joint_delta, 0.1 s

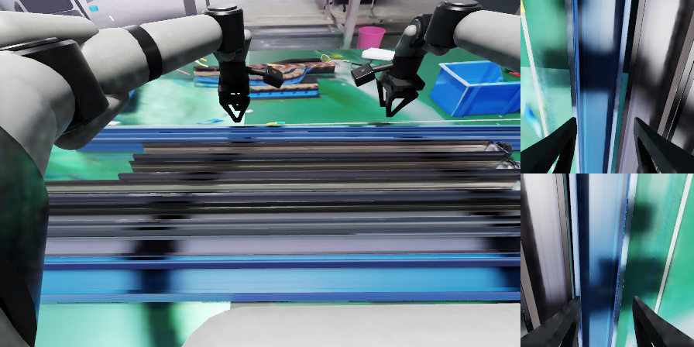R joints -67 35 -50 -65 -16 15 -84, 631 -254 115, 5 0 -100, 100 3 5, 42. L joints -72 23 -59 -71 -11 38 -82, 620 121 117, 6 0 -100, -100 -4 -6, 46. Torso joints 480. Base. Camera 65 61 463, 70 1 -71, -1 -100 -2

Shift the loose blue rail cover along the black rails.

R500500500500500500500501 L500500500500500500500499 B509499500
